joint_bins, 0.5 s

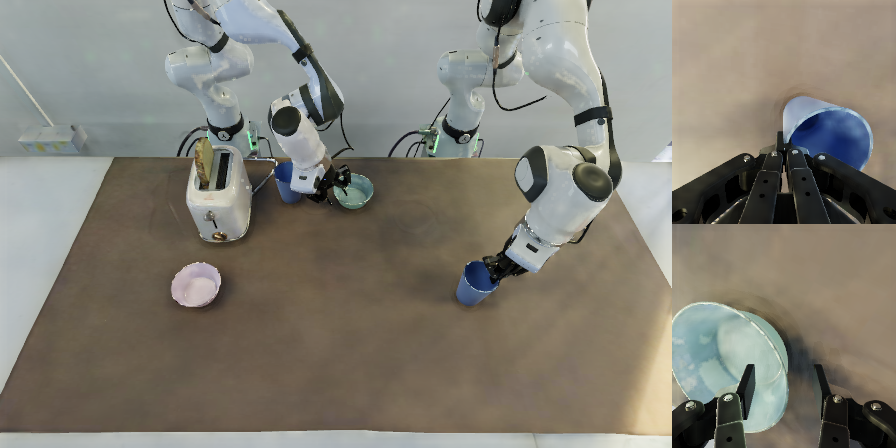R joints 18 4 23 -139 35 144 -10, 346 -25 37, -16 34 -93, 38 -85 -37, 49. L joints -6 20 -2 -104 -7 123 -4, 638 344 97, 1 -12 -99, 8 -99 12, 4. Camera 1047 -36 891, -58 1 -82, 0 100 1

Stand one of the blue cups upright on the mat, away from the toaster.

128 128 128 128 128 128 128 24 128 128 128 128 128 128 128 128
